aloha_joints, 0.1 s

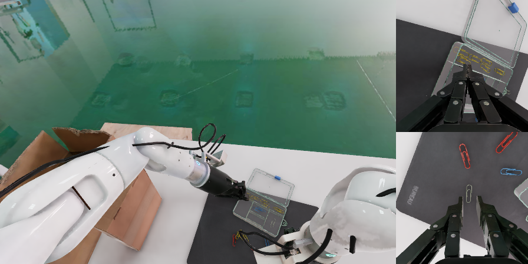R joints 100 -73 -99 81 -104 -75 39, 355 -124 44, 1 0 -100, 90 44 1, 19. L joints -84 76 62 -27 84 57 -96, 510 12 36, 19 -54 -82, 18 -80 57, 0. Camera 225 20 713, 60 25 -76, 26 -96 -12
[-1.469, 1.331, 1.081, -0.463, 1.473, 1.000, -1.678, 0.00, 1.737, -1.266, -1.726, 1.413, -1.817, -1.304, 0.687, 0.20]

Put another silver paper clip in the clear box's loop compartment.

[-1.469, 1.332, 1.090, -0.463, 1.481, 1.002, -1.686, 0.00, 1.707, -1.272, -1.734, 1.382, -1.837, -1.280, 0.673, 0.19]
